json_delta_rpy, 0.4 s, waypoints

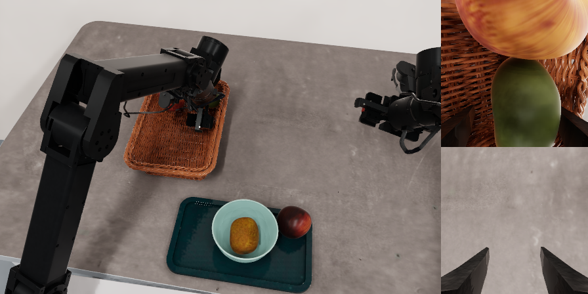R 437 -237 123, 51 28 -82, 0 -95 -32, 46. L 532 121 39, 55 -1 -84, 84 -3 55, 70. Camera -130 -2 702, 62 9 -78, 14 -99 0

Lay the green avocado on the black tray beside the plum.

{"right": {"position": {"x": -0.2, "y": -0.6, "z": 0.2}, "rotation": {"roll": -0.1, "pitch": 0.3, "yaw": -0.2}, "grip": 0.53}, "left": {"position": {"x": 5.9, "y": 0.7, "z": -2.2}, "rotation": {"roll": -0.1, "pitch": -0.8, "yaw": 0.1}, "grip": 0.18}}
